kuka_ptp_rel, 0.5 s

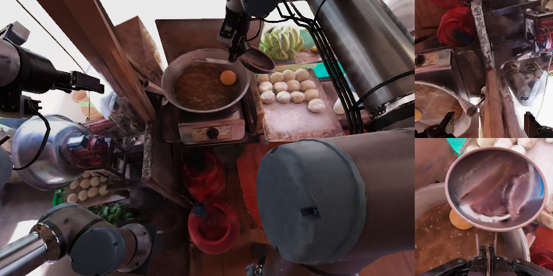R joints 103 -66 61 -89 -89 -115, 631 -18 331, 6 4 -100, -78 -63 -7, 6. L joints 71 -127 112 -103 -82 -16, 373 355 427, 50 -3 -87, 1 100 -3, 88. Camera 85 -12 759, 46 10 -88, 11 -99 -5

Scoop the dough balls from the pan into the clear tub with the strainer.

R: PTP_REL {A1 8.95, A2 3.76, A3 -5.72, A4 -0.53, A5 -2.21, A6 4.65}
R: GRIP(0.0)
